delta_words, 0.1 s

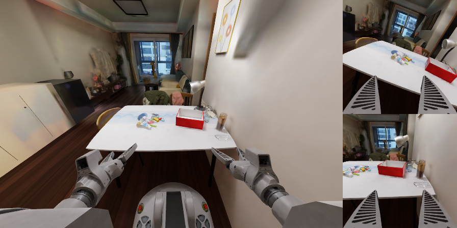R 284 408 339, 0 36 93, 100 -1 1, 119. L -240 408 334, -3 34 94, 93 -33 15, 118. Base. Camera 614, 0 50 87, 100 -1 0

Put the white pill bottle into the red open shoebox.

R right 0 L right 0 close 1 B509497500
